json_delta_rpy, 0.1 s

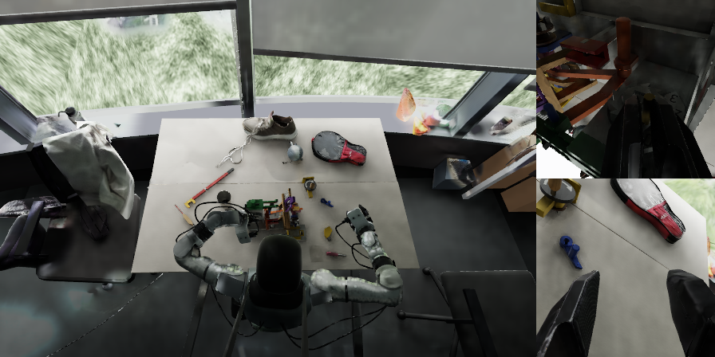R 312 -291 157, 89 17 -43, 38 -79 48, 46. L 261 103 101, 31 -41 -86, -8 89 -45, 6. Camera -92 37 1154, 46 1 -89, 7 -100 2

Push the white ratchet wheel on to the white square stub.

{"left": {"position": {"x": -0.3, "y": -0.2, "z": 0.0}, "rotation": {"roll": 0.0, "pitch": 0.0, "yaw": -0.3}, "grip": 0.00}}
